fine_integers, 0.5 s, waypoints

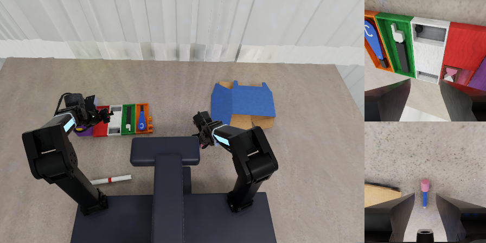R 296 -145 43, 25 3 -97, -14 99 -1, 34. L 395 302 105, 48 -22 -85, -7 96 -29, 40. Camera -97 -32 945, 49 -2 -87, -2 -100 1
29600,-14504,4277,-2065,28822,152,3370,39532,30249,10520,-1856,26262,-3626,3995

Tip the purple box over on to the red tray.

29600,-14509,4263,-2060,28841,152,3416,39291,36495,12334,-1744,26686,-5381,3250
